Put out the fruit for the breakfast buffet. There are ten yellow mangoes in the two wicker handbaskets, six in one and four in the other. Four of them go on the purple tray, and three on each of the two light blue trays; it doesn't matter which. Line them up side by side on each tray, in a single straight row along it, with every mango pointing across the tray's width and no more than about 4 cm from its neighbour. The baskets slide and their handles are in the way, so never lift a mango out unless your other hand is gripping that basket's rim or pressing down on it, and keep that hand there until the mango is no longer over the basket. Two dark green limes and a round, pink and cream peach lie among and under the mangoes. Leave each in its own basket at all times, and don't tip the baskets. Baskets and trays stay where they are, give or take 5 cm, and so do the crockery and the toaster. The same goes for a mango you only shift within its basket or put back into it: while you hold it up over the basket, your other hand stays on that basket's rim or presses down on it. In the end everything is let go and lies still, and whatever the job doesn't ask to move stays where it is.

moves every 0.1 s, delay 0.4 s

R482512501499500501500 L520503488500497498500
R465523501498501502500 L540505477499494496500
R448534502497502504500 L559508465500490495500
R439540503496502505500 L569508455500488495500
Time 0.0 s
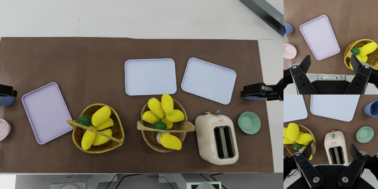C581 R596625266496600502599504488088e601581150 L390627267503600502600497507087e398584149

R438541503496503505490 L570508449502487496460
R439540503497504505490 L568509447504486497460
R440538503497504505491 L565511447506487497460
R441537502498504505500 L563512447507487497466
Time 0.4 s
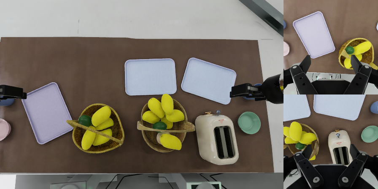C581 R588631266495600499599505487088e600582151 L400628264506600500599494512087e400583146

R441537501497505505500 L562512448507489497481
R441538501497505505500 L561512448507491496491
R442539501497506504500 L561512450506494496500
R443541501496507504500 L561512451506495495500
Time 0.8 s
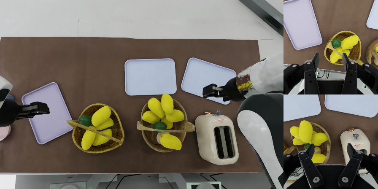C581 R569643267491599495599508485078e597583155 L421630251508600503597491524050e404583133

R446545500496507503500 L562515454505496495500
R449548499496507503500 L562518457505495494500
R463540499497506502500 L562524461505494494500
R476530499498504502500 L561528464505493494500
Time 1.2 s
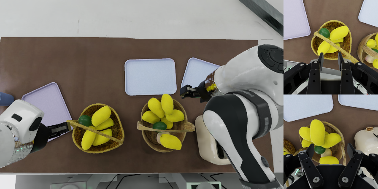C581 R552655268487599491598511481078e594584159 L441633238510599508595488529035e407585118

R487517499500503502500 L560534468504490494500
R492508499500503502500 L558538471503489493500
R494501498501503502500 L556542475503487493500
R494499498501502502500 L554544478503486493500
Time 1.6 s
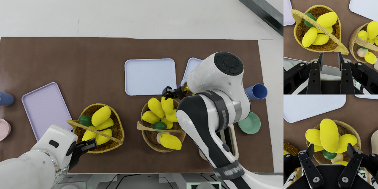C581 R539669267486598488596511476078e591587165 L461638227514598511593483532035e409587108

R494499498 L552546481502485494500
R495499497 L552547482502484494500
R495499497 L551549486501484493500
R495499497 L551552490500484493500
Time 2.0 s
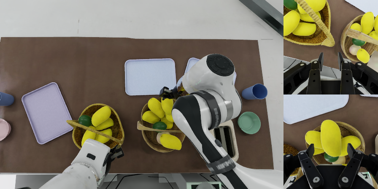C581 R538673268486598487596511474078e590587166 L480650219518597514589477540035e411589104

R496498497 L550556496499485493500
R498498497 L549559499498486493500
R499497497 L538547501498490494500
R500497497 L527534502497493494500
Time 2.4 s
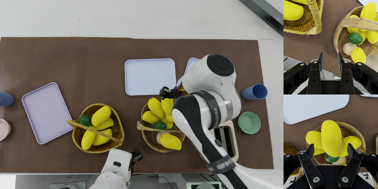C581 R537673268485598488596511474078e590587166 L497664213520596520581472552035e415590103

R501498498 L516519503497495495500
L510511503498497496500
L507506502499498497500
L507503500499498497500
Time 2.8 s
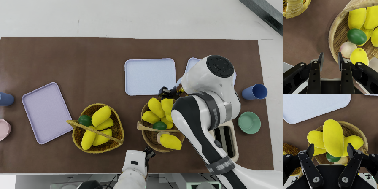C581 R536673268484598488596512473078e590587166 L509680212521595523573469561035e421590108

L506501499499498498500
L505501499
L505501500
L505501500
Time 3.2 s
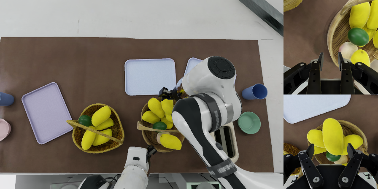C581 R536672267484598488596513473078e590587165 L511684213523595522571468562035e422589112

L505500500
L504500500
L503500500
L502499500
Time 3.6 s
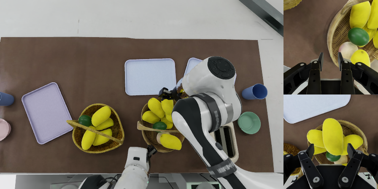C581 R536672267484598488596513473078e590587165 L511684213523595522571468563035e422589113

L502499500
L502499499
hold
hold
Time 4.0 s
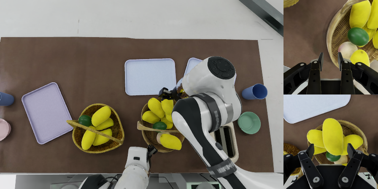C581 R536672267484598488596513473078e590587165 L512684213523595522570468564035e422589113

hold
hold
hold
L501507502
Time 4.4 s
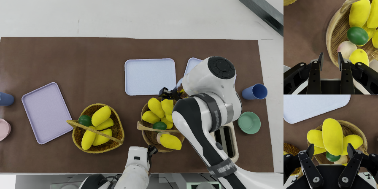C581 R536672267484598488595512473078e590587165 L513684213524595522570468564035e422589114

L502514503
L504523506
L506530507
L505531507
L503529507
L500523506
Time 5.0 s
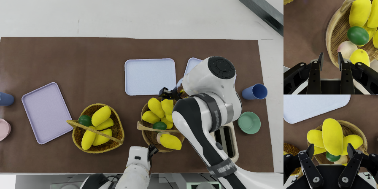C581 R536672267484598488595512473078e590587165 L514686213524595522570467564035e423589115

L498518505
L497513503
L496510502502501502500
L496507502502501502500
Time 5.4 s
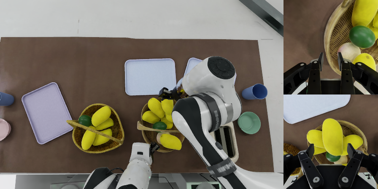C581 R536673267484598488595512473078e590587165 L516693215525594521569467565035e425588121

L495507502502501503500
L494507501502501503490
L494506501502501503490
L494505501502501503491
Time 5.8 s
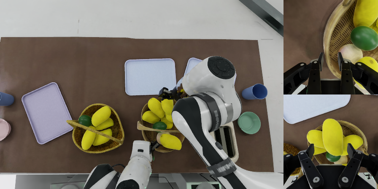C581 R536672267484598488595513473078e590587165 L517696216526594521568467565035e426588125

L494505501502501503500
L494505501
L496504500
L497503500
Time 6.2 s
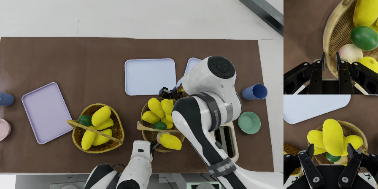C581 R536672267484598488595513473078e590587165 L517696216526594521569467565025e426588125

hold
hold
hold
L501499500500500500474
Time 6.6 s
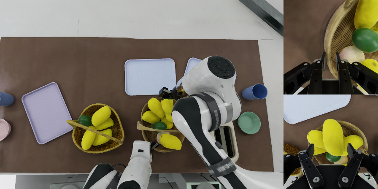C581 R536672267484598488595513473078e590587165 L516697216524594522570467564025e426588126

L501499500500500500474
L501499500500500500476
L501499500500500500492
L501499500500501500493
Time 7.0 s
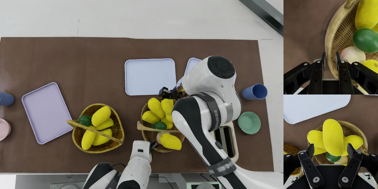C581 R536672267484598488595513473078e590587165 L516698216524595522570467564025e426587126

L501499500500501500493
L501499500500501500493
hold
hold
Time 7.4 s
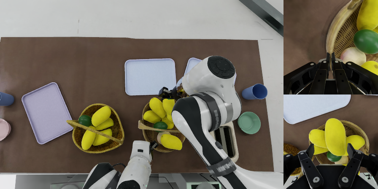C581 R536672267484598488595513473078e590587165 L516698216524595522570467564007e426587126

hold
hold
hold
hold
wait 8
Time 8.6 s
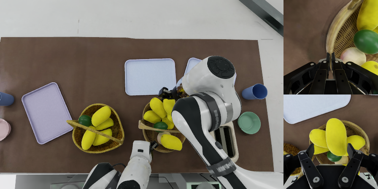C581 R536673267484598488596513473078e590587165 L516698216524595522570467563007e426587126

R500502500
R500504499
R497520498
R495536497
R495541497
R495539497
R496528498
R497518498
R497512499
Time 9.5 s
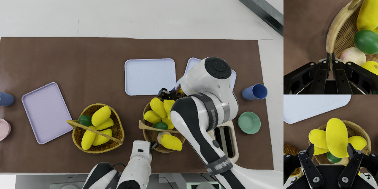C581 R536676267484598487596512473078e590587166 L516698216524595522570467563006e426587126

R497509499
R497508499
R497508499
R496507499502501501460
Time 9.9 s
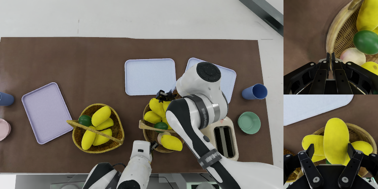C581 R535684266485598486596511473078e589588168 L516698216524595522570467563007e426587126

R496507499502501501460
R496506499502501501460
R496506499502501501460
R497506499502501501460
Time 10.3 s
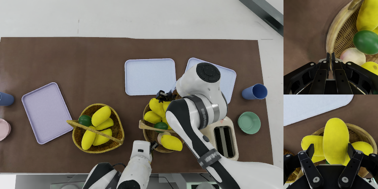C581 R535685266485598486596511473078e589588168 L516698216524595522570467563007e426587126

R498506498501501501460
R499506498501501501460
R499506498
R499506497
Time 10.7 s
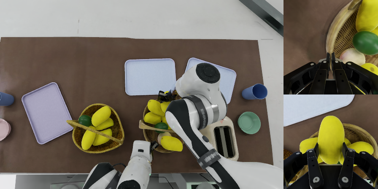C581 R535685266485598487596512473054e589588168 L516698216524595522570468563006e426587126

R499506497
R499506497
R499491498
R499477498
R510461506504501499490
R520447514507501497490
R539451526511501494490
R556462536515501490490
R566482543515500488490
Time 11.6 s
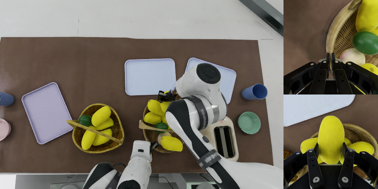C581 R534684267484598488596513473054e589588167 L516698216524595522570468563006e426587126

R567498548515498488490
R564512549513498488490
R561521549511498488490
R558528549510499488490
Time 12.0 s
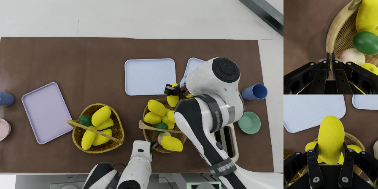C581 R543672275488599500596512474054e591587165 L516698216524595522570468563006e426587126

R557532550510500488490
R556535549510500486490
R556536548510500485490
R550543543510501486490
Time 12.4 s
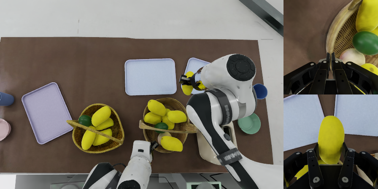C581 R561674289498599513597505476054e593587167 L516698216524595522570468563006e426587126

R545548539509502487490
R531540528507502490490
R519531517504501493490
R510516510503501496490
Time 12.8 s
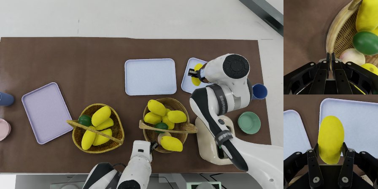C581 R577686303510597523597495477054e593591175 L516698216524595522570468563006e426587126

R506505506503501497490
R506497505503502497490
R507495504502502497490
R506495503502502498490
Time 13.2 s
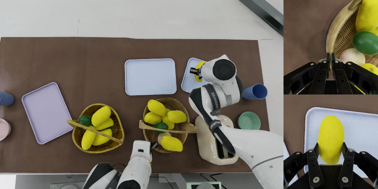C581 R585700310518595527597489476054e592597183 L516698216524595522570468563006e426587126

R506495503502502498490
R506495503502502498490
R506495503502502498490
R506495503
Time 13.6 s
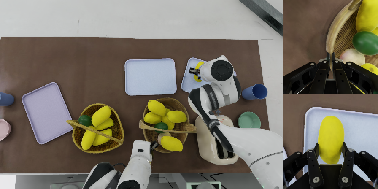C581 R585702311518594528596489476054e591597184 L516698216524595522570468563006e426587126

R504496502
R502496501
R501497501
R500497500
hold
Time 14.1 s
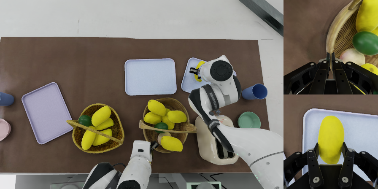C581 R587701311520594529596488475054e591597184 L516698216524595522570468563006e426587126

hold
hold
hold
R501501498
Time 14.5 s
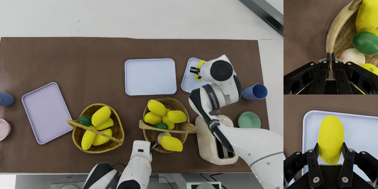C581 R587700312520593530596487474054e592597184 L516698216524595522570468563006e426587126

R501501498
R501501498
R501501498
R501501498
R500501498
R500501498
R500501498
R500501498
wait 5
R501500495494501504490
R503500491489503508490
R503500489484504512490
R503498492483504515490
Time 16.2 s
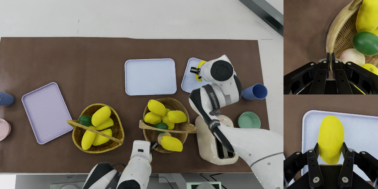C581 R587700311520593529596487474054e592597184 L516698216524595522570468564006e426587126

R501499495483504516490
R499502497483504517490
R496511504488503513490
R493518511493501509490
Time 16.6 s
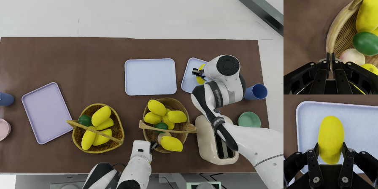C581 R589701306516597517595490471054e594597184 L516698216524595522570468564006e426587126

R490524514497499506490
R488526513499499504490
R489522513500499504490
R491517514501499504490
